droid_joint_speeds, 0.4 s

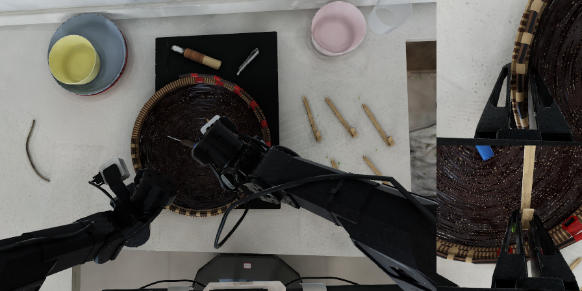R joints 50 120 -89 32 -18 8, 308 -11 88, 19 15 -97, 61 -79 0, 7. L joints -40 102 -34 -7 38 -60, 268 215 47, 42 22 -88, 45 -89 -1, 14. Camera 297 -26 706, 6 9 -99, -6 -99 -10

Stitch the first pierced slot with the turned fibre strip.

[0.04, -0.34, 0.72, -0.38, 0.01, -0.07, 1.00, 0.00, 0.00, 0.00, 0.00, 0.00, 0.00, 1.00]
